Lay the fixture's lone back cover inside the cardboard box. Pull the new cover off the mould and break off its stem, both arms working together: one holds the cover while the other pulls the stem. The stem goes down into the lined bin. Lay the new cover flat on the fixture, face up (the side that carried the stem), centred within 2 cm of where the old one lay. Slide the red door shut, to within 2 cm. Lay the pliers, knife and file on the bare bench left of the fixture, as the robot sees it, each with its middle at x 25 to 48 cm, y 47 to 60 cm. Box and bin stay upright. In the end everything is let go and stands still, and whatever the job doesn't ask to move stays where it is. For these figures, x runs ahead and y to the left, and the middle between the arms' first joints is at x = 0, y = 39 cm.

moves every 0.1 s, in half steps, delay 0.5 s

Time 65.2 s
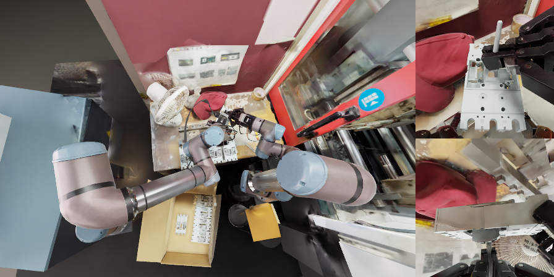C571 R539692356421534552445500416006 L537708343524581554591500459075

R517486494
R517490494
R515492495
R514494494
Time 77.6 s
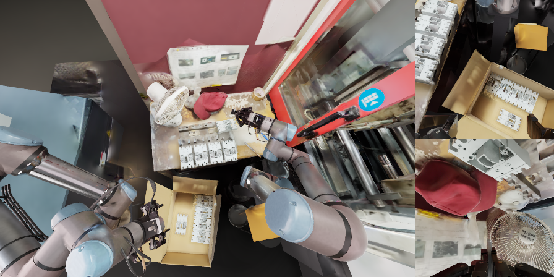C571 R548683353421534552445500416006 L471676222533593512535500406088

R709650482447558457495
R666620477456546465495
R677624451451548464495
R687628422444550463495
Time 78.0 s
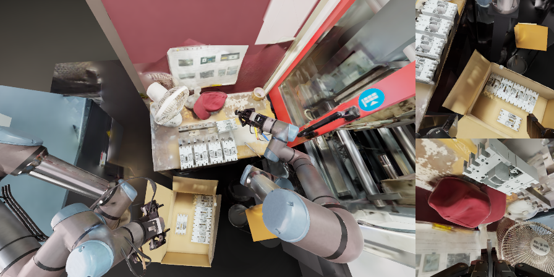C571 R556689355429543556437499422006 L471676222533593512535500406088

R704636386434554459495
R661608399447542468495
R660606371440542470495
R654600346436542471495
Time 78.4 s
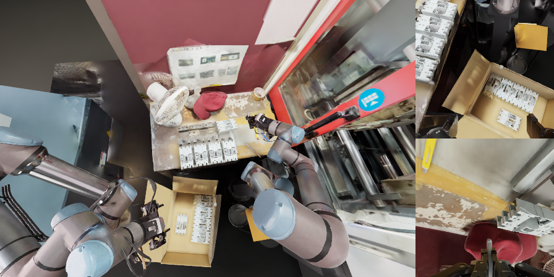C571 R579705355451564559421497438006 L471676222533593512535500406088

R655598316429544470495
R617574346442534477495
R606566333440534478495
R590554326440530481495
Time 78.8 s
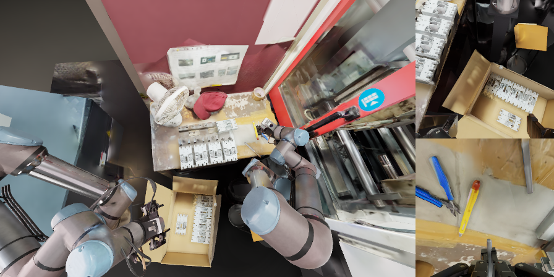C571 R601720345474583550410498457006 L471676222533593512535500406088

R583546316436530483495
R570536315436528486495
R555526331443524490495
R540516358452520492495
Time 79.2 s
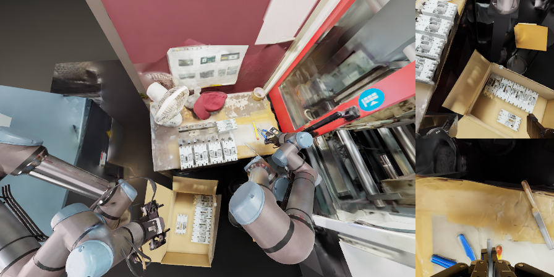C571 R619732327491595529404499473006 L471676222533593512535500406088

R525510393466514495495
R514506430477508498495
R508502460487504499495
R502502480493502499495
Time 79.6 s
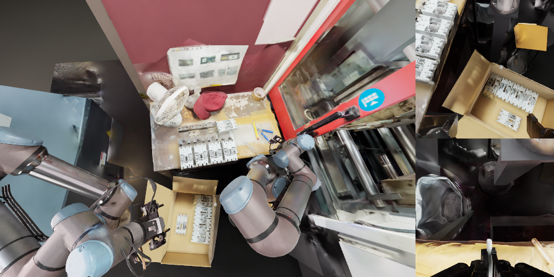C571 R629737306501600505401501485006 L471676222533593512535500406088

R501500490
R500502494
hold
hold
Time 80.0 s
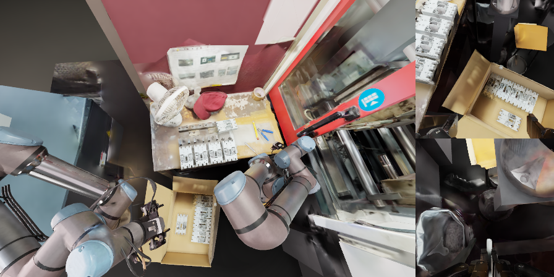C571 R633739292503599489400502492006 L471676222533593512535500406088

R501502499
R508504500500504500495
R523510500497508500495
R538516501497514500495
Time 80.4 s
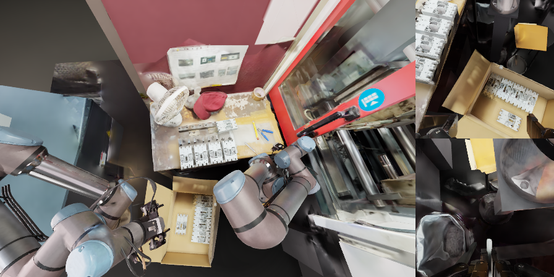C571 R633739290503599487400502492006 L471676222533593512535500406088

R554526496494518500495
R568534493493524499495
R580544489493528499495
R587556481490532499495
R593568473490536499495
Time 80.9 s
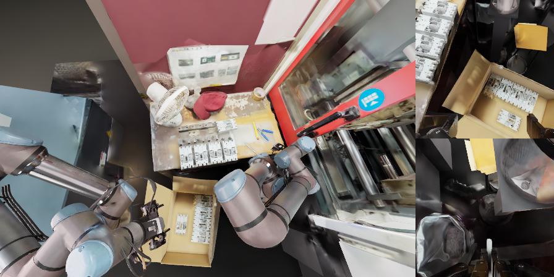C571 R634740290503599486400502494006 L471676222533593512535500406088

R596578464487538499495
R593588456487542499495
R588596446487542499495
R578604436487544499495
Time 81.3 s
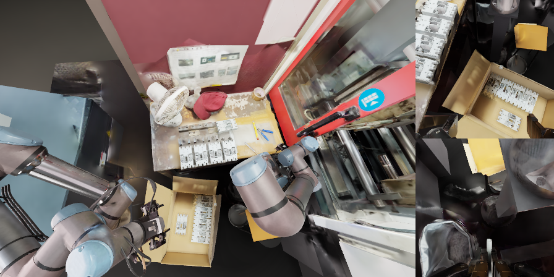C571 R642743289502598483400503503006 L471676222533593512535500406088

R567608431487544499495
R554610424486544500495
R540610421486542500495
R525608422486542500495
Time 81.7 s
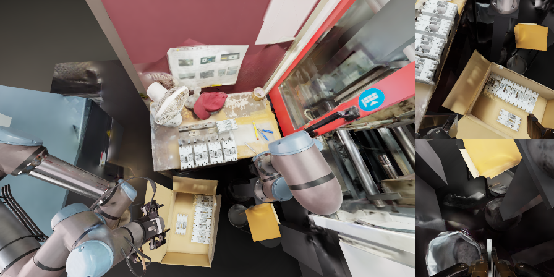C571 R653752285500598478402504518006 L471676222533593512535500406088

R513602423489540500495
R503596428489536500495
R495586434489534500495
R489576442490530502495
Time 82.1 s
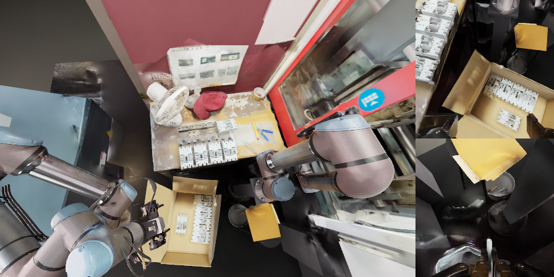C571 R662765277495596473407506536006 L471676222533593512535500406088

R485564452492526500495
R485550461494520500495
R488536472496514499495
R493522482497510500495
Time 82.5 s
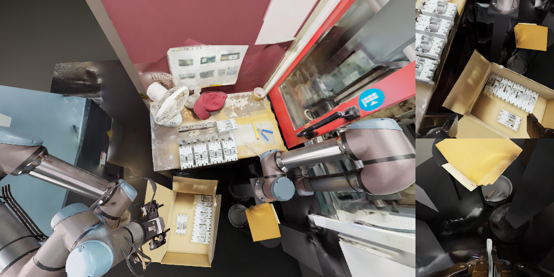C571 R664777268490595469414508550006 L471676222533593512535500406088

R496514490
R499508496
R500504497
hold
